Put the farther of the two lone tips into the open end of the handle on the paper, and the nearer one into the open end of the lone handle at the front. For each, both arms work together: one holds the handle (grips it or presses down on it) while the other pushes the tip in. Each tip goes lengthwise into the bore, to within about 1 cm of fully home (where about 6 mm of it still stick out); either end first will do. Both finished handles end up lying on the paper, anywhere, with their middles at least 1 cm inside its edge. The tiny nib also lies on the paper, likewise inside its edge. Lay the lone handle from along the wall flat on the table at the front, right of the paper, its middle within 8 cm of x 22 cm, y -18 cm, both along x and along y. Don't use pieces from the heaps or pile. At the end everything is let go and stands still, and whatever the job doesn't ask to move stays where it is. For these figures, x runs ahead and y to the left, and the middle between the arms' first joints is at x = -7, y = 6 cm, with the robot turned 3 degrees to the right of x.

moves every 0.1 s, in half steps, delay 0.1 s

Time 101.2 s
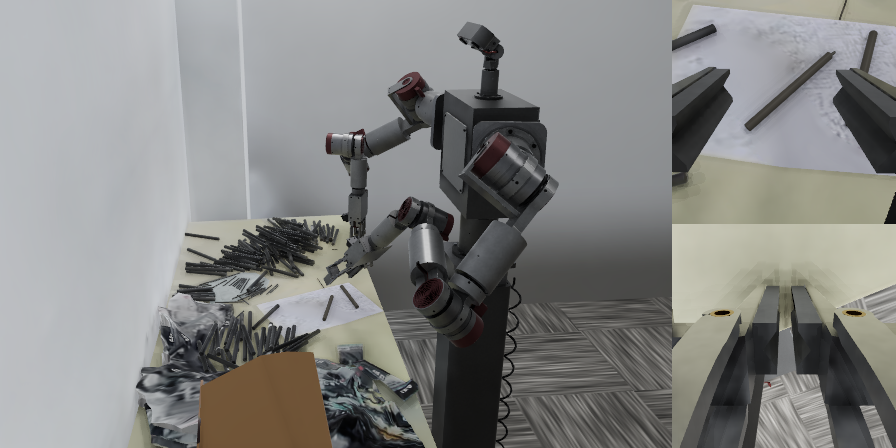C520 R517715759500600501530499595003e518655814 L501688655457571556580500560058e548649546

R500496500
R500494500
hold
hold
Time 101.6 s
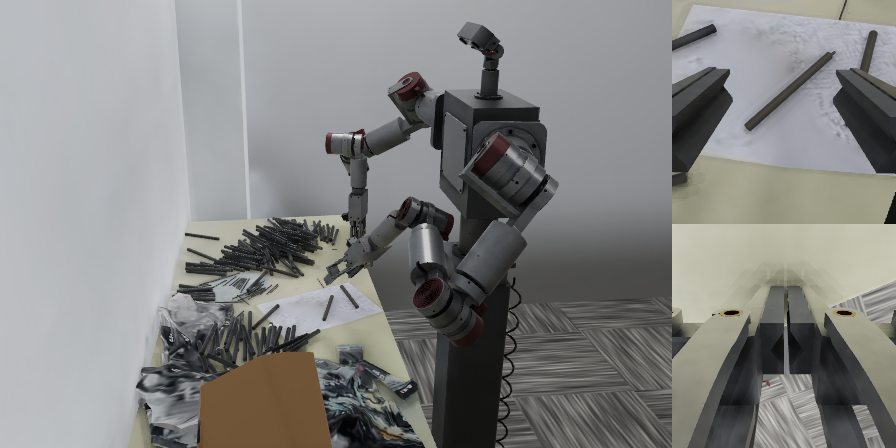C520 R518715760500600501530499595002e518655814 L501688655457571556580500560058e548649546

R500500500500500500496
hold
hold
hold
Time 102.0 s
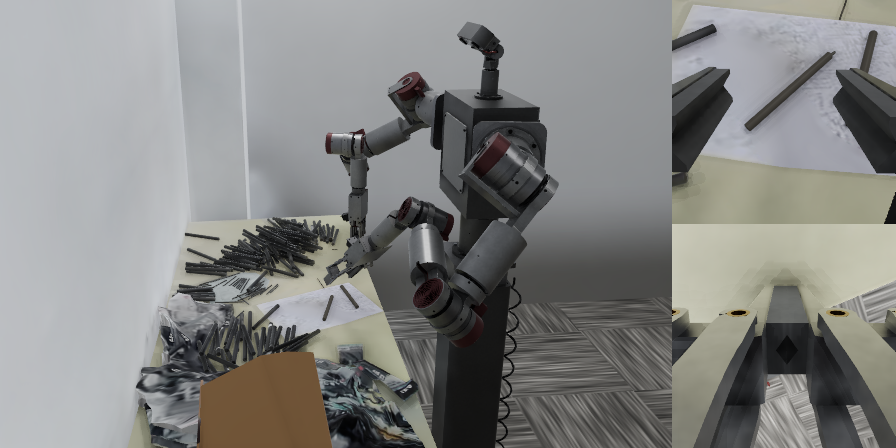C520 R518715760500600501530499595000e517655814 L501688655457571556580500560058e548649546

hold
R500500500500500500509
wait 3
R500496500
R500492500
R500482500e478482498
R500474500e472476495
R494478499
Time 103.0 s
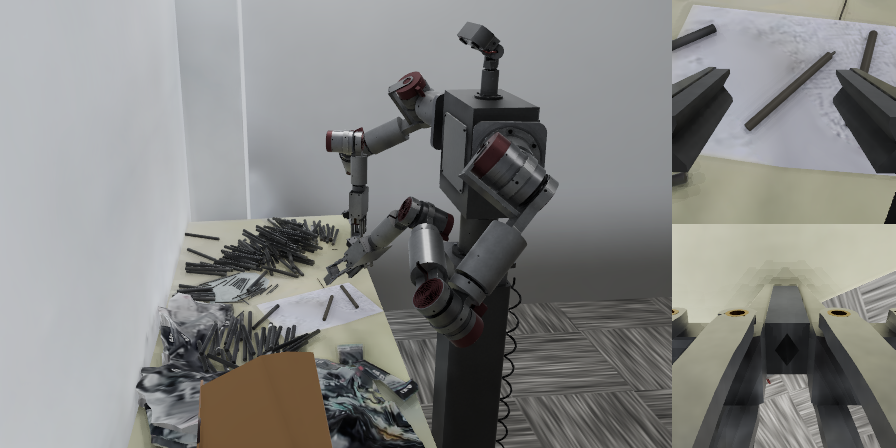C520 R518711759500600501530499595000e515653814 L501688655457571556580500560058e548649546

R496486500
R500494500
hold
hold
